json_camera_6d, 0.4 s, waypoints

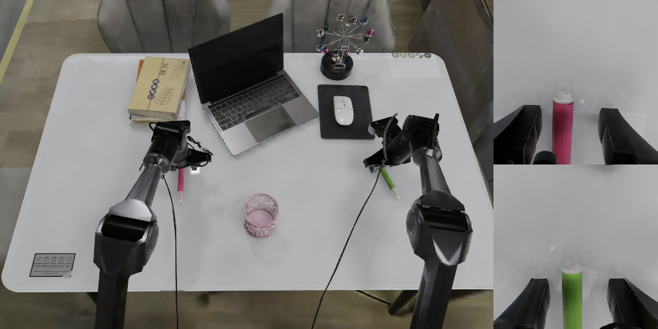R 377 1 1073, -7 37 93, 95 -26 17, 41. L -174 5 1067, -2 30 95, 100 -2 2, 40. Camera 955, 1 -48 -88
{"right": {"position": [0.377, 0.001, 1.073], "rotation": [-0.302, -0.892, 0.337, 0.951, -0.257, 0.172], "gripper": 0.041}, "left": {"position": [-0.174, 0.005, 1.067], "rotation": [-0.024, -0.954, 0.300, 1.000, -0.017, 0.025], "gripper": 0.040}}

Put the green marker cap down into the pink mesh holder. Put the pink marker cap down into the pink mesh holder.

{"right": {"position": [0.372, -0.001, 1.080], "rotation": [-0.300, -0.894, 0.332, 0.952, -0.257, 0.169], "gripper": 0.007}, "left": {"position": [-0.177, 0.001, 1.072], "rotation": [-0.015, -0.958, 0.285, 1.000, -0.010, 0.020], "gripper": 0.008}}
